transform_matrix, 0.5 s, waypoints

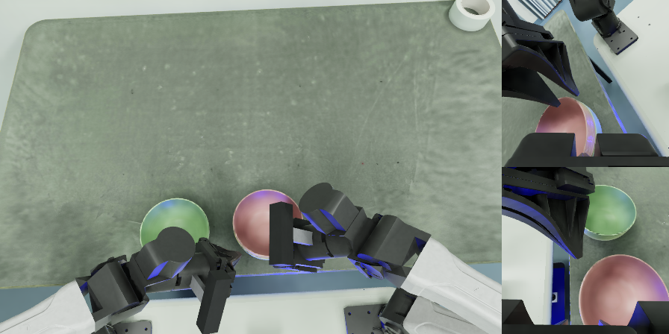R 136 -83 138, 10 67 -73, 99 -10 5, 35. L 136 15 135, 9 -83 -55, -76 30 -58, 0. Camera -2 -14 862, 40 -2 -92, -7 -100 -1
right matrix: 0.034 0.994 0.104 0.136 0.732 -0.095 0.674 -0.083 0.680 0.053 -0.731 0.138; gripper: 0.035
left matrix: -0.645 -0.759 0.087 0.136 -0.468 0.303 -0.830 0.015 0.604 -0.576 -0.551 0.135; gripper: 0.000

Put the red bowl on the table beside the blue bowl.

right matrix: 0.033 0.996 0.079 0.131 0.745 -0.077 0.663 -0.084 0.667 0.037 -0.745 0.129
left matrix: -0.666 -0.745 0.044 0.128 -0.435 0.340 -0.834 0.012 0.607 -0.574 -0.550 0.129
